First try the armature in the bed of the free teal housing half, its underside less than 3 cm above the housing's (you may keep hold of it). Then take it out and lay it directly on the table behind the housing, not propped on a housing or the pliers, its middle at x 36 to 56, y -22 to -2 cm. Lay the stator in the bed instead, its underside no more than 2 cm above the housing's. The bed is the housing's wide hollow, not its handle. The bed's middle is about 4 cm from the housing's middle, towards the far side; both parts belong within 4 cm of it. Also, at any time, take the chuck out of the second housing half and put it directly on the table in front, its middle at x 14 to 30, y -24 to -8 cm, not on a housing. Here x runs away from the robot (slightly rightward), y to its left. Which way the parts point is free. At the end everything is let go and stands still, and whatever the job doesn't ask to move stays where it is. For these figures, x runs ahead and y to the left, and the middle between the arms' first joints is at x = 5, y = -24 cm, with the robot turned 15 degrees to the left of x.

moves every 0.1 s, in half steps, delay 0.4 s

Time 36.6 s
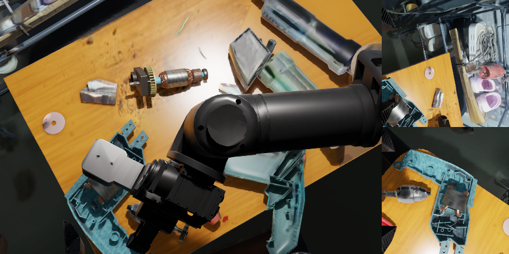C581 R481731252476596489540521589094e571671278 L436726250482558579598501522095e470658124

done
